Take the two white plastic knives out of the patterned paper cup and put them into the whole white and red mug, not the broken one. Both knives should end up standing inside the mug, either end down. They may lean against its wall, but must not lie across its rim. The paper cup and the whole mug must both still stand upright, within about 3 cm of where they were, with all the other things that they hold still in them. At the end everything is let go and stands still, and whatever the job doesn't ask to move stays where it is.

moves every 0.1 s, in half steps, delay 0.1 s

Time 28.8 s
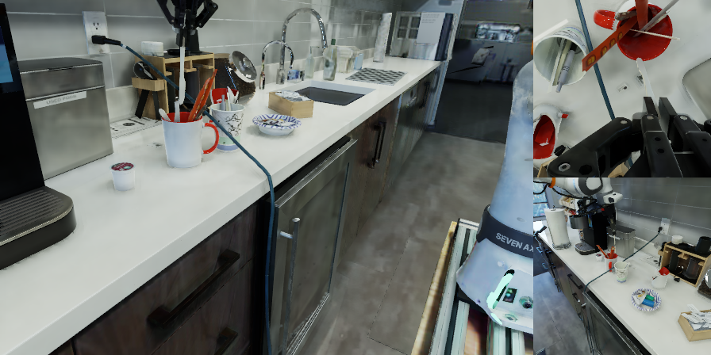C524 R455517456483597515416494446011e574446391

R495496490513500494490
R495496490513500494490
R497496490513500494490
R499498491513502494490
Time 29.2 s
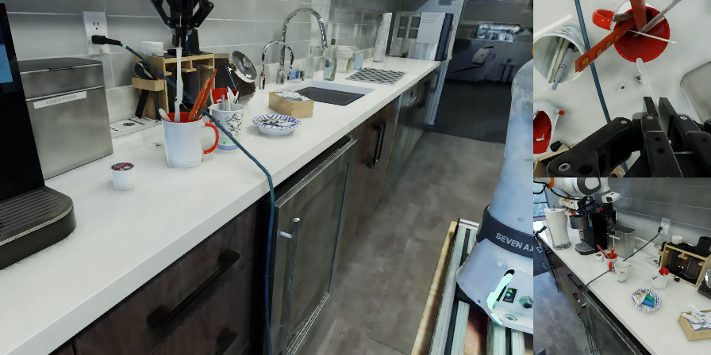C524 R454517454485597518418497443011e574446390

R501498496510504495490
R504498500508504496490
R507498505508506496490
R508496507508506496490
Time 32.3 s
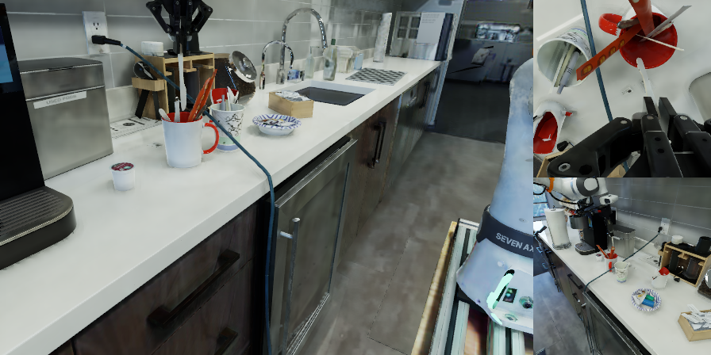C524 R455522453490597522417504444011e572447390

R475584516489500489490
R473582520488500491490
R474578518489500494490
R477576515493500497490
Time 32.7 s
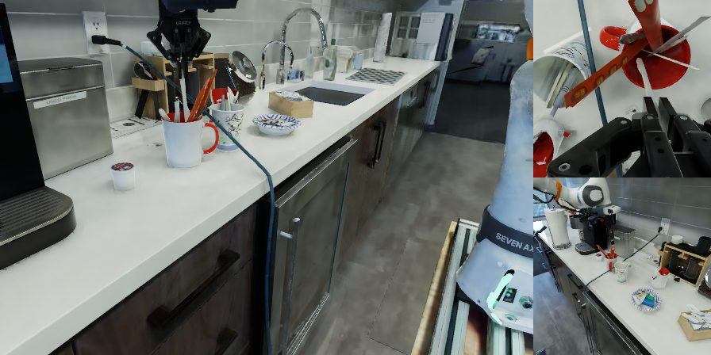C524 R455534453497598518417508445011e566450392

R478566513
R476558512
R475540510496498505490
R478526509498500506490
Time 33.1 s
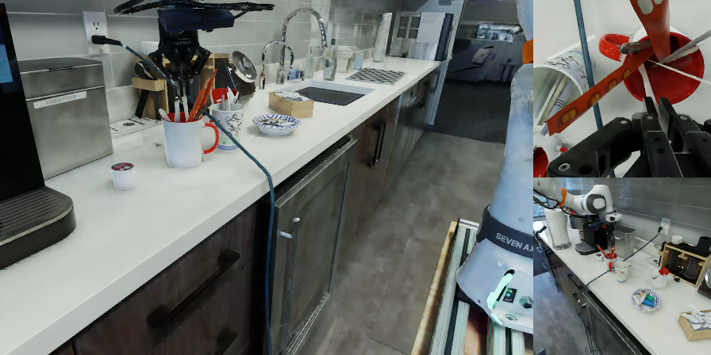C524 R455543454500599517417510445011e563453393

R478516509497500507514
R478510509497500507514
R478510507497500507514
R480510508497500507505
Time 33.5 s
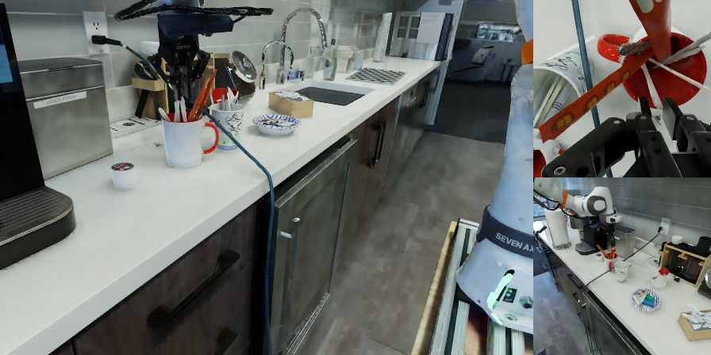C524 R455545454500599517417510445022e562453393

R483510506
R487508506
R492506504
R494500500
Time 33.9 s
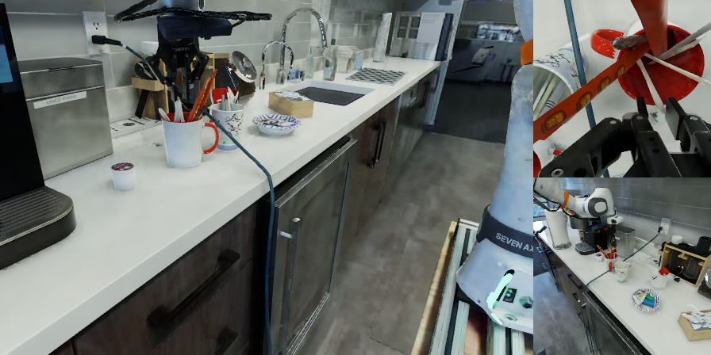C524 R453546455498599516417507445025e561454394

R494498498
R496496499
R496496499
R496474500
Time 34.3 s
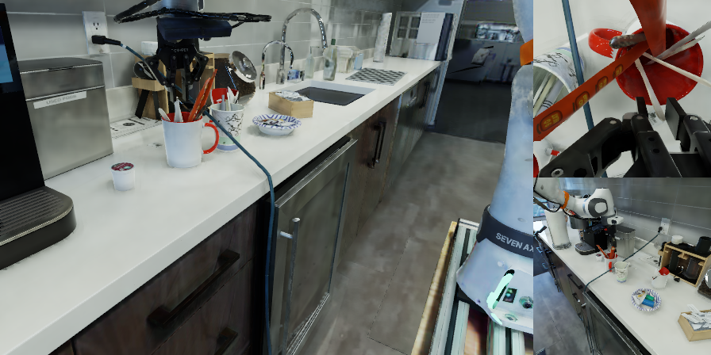C524 R453546455497599516417506445025e561454394

R496452500
R502416494502500501513
R513386488503500503513
R527382480505500504525
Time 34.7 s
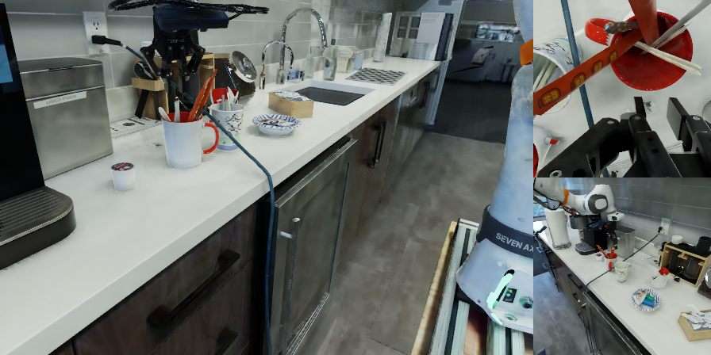C524 R450540456495598517417505445032e562454394

R539388476506498507516
R540426479506500502515
R540462483505500498506
R539492487505500493500
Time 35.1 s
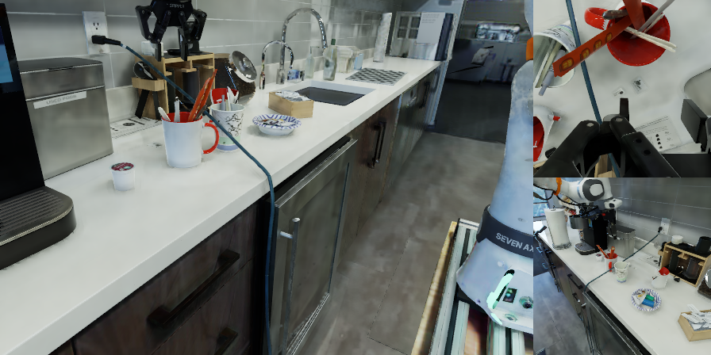C524 R450524454488598518417500444053e567450392

R535506492503500491500
R533508493503500491500
R532504495505500493500
R527500495504502495500
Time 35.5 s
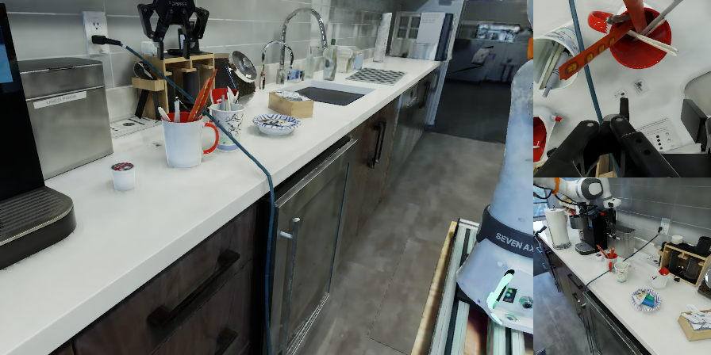C524 R451524454489598518417501444053e569449391

R521496495
R514494497
R507496498
hold
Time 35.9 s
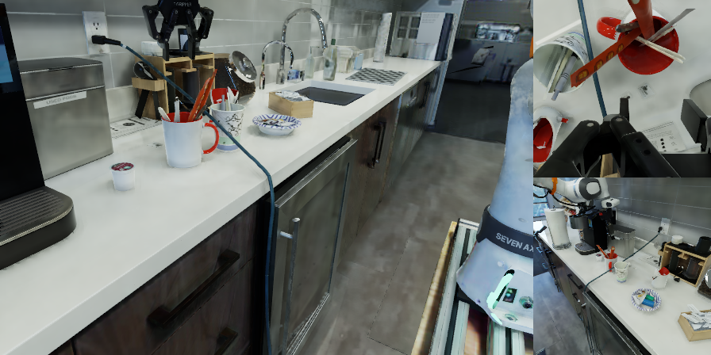C524 R454524453491598520418504444053e570448391

hold
R497502503
R495502502
R495502502
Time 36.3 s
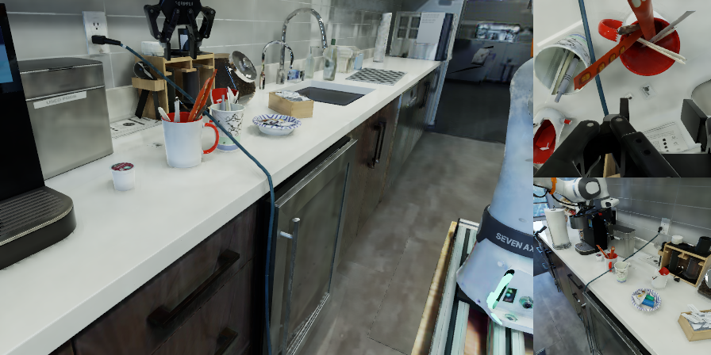C524 R455524453491598520417504445053e571447390

R495502502
R495502502
R495502502
R495502502
R495502502
R495502502
R495500502
R495500502
R495498502
R495498502
R495498502
R495498502
R495498502
R497498501
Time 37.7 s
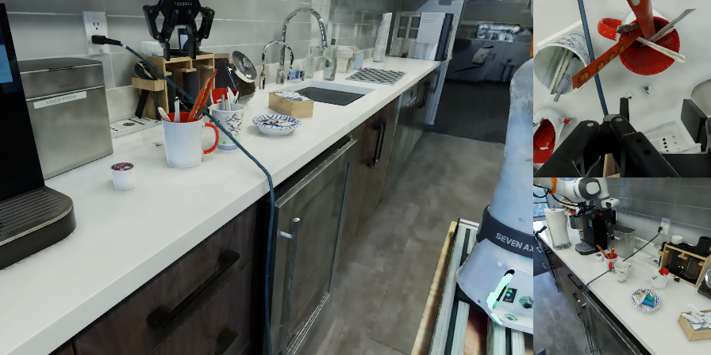C524 R455524453491598520417504445053e571447391

done
